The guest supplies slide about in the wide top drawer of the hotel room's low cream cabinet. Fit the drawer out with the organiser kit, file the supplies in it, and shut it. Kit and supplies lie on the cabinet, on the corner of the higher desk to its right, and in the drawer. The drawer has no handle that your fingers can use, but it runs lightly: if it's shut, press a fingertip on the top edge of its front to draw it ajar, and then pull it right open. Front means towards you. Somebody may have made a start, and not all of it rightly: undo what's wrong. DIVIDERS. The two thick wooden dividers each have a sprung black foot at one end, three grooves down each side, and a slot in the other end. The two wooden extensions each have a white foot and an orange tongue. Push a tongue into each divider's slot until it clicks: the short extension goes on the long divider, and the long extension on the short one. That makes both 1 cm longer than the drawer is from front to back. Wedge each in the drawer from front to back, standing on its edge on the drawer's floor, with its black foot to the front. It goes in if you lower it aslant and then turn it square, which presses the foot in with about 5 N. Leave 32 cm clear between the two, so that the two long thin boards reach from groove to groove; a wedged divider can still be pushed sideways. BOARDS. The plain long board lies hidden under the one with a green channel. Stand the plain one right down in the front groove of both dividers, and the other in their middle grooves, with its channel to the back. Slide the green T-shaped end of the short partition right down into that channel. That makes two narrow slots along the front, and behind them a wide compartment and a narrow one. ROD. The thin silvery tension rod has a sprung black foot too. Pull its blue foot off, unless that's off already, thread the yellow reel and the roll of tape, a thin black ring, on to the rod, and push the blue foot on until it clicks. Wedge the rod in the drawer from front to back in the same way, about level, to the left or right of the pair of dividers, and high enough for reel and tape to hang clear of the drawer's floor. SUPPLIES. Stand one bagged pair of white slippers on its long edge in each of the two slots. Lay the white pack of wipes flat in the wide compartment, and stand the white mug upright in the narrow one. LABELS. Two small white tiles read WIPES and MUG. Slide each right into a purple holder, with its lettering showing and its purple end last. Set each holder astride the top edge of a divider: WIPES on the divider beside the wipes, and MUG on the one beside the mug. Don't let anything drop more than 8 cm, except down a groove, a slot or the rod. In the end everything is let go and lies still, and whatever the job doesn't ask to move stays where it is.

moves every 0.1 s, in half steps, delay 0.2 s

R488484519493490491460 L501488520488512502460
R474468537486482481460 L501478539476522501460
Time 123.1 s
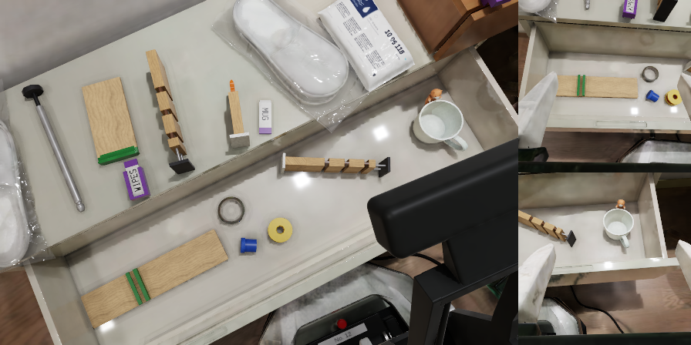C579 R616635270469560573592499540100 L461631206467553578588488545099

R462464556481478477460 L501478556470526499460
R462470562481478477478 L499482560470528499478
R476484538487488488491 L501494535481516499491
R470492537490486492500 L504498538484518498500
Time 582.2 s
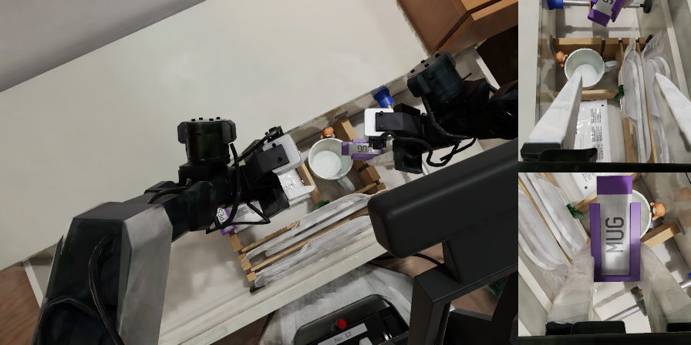C579 R551677292454589502512504599034 L517664279577558527543485411059

R517542501502538501490 L436500461489464511500
R516544498500538500490 L437498459489464511500
R519544497501538498490 L437500459487464510500
R516542498503536499490 L437498459488464508500
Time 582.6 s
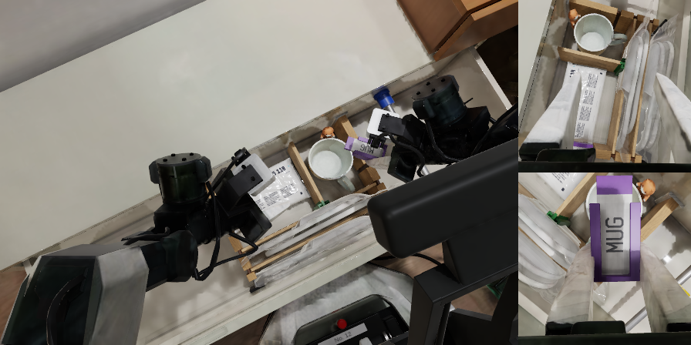C579 R554684293455588515536503593034 L506664272566565538562481424059

R515542495502536501490 L436500461488464508500
R514542497502536501490 L436500461487464510500
R514542497501536498490 L436500461489464511500
R514542497501536498490 L438498462489464511500
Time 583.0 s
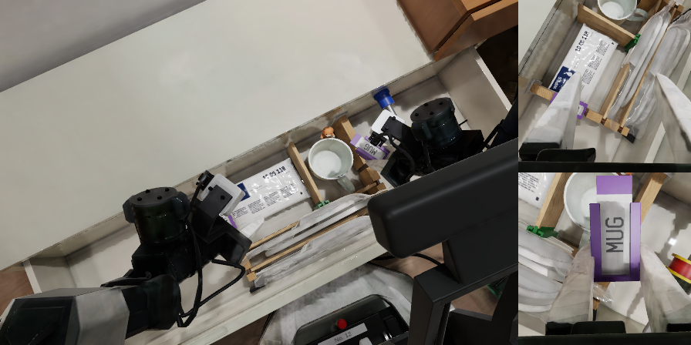C579 R558693294462588530564501577034 L493665263549574546582478447059

R514540497502536501490 L437498459487464510500
R514542497502536501490 L439498460488464508500
R514542497503538499490 L436498461489464511500
R510556497503526499490 L436500461489464511500
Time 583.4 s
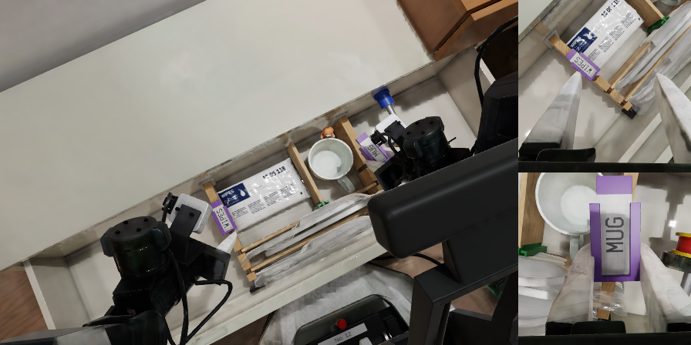C579 R561700295471587539581501559034 L482665257534580549593480468059

R501568498502514501490 L438498462488464508500
R503548499500508500490 L460498475493478506500
R503520503 L459498474493478508500
R497500507 L447500465488468508500
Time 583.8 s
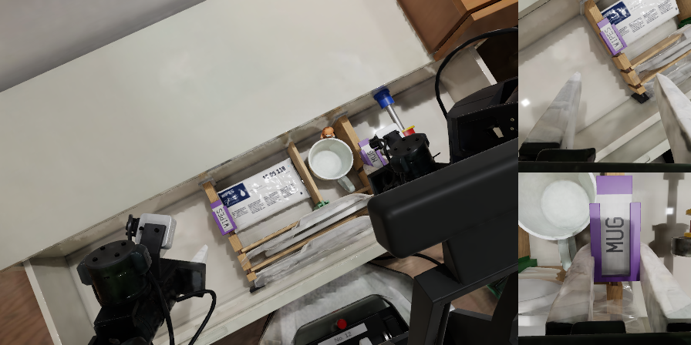C579 R563712293479588543589499546034 L470665249517585549598484493059

R497496507 L437498459487464510500
R498498504 L438498457487464510500
R498498504 L443500459487466510500
R498498504 L451500467490472509500
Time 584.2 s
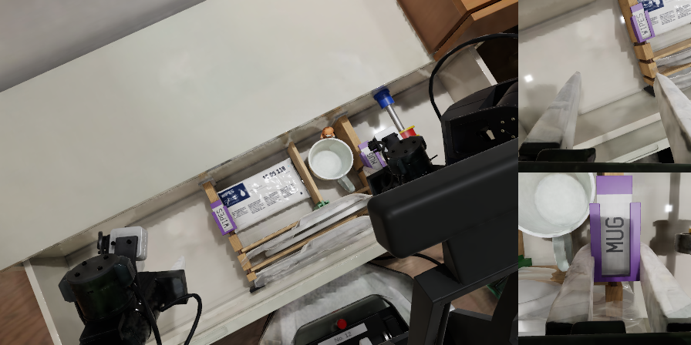C579 R563712294479588543589500545034 L459665242502590544598489517059

R500498504 L459500473491476505500
R498498504 L475500481494486504500
L479498487496488505500
L477496488496488505500
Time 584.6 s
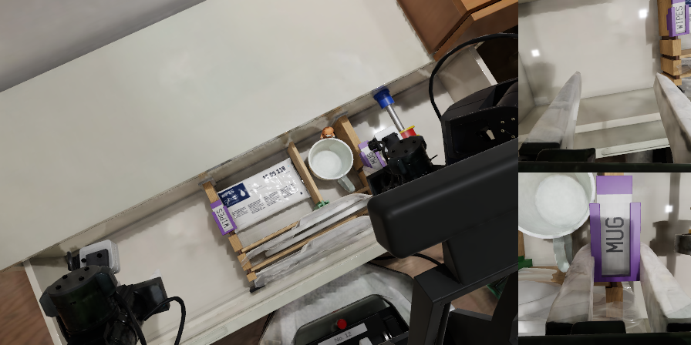C579 R563712294478588543589500545034 L452666237493592538595494532059

L477496488497488503500
L480496492498488504500
L483498493498490504500
L484498491498492504500
